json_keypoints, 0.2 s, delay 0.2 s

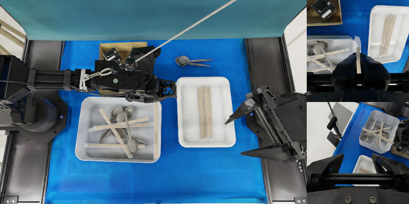R -114 -186 373, -27 68 -69, 93 38 1, 70. L 37 1 196, 14 -22 -97, 2 -98 22, 7. Camera -157 6 832, 26 1 -96, 0 -100 -1
{"right": {"points": [-81.8, -266.8, 455.6, -155.7, -202.5, 373.1, -72.7, -168.8, 373.6]}, "left": {"points": [20.3, 27.0, 311.9, 37.2, -12.1, 198.9, 36.6, 14.2, 192.9]}}

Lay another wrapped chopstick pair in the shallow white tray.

{"right": {"points": [-81.8, -266.8, 455.4, -155.7, -202.5, 372.9, -72.7, -168.9, 373.4]}, "left": {"points": [54.6, -68.3, 260.1, 83.0, -127.0, 158.9, 82.6, -109.0, 150.3]}}
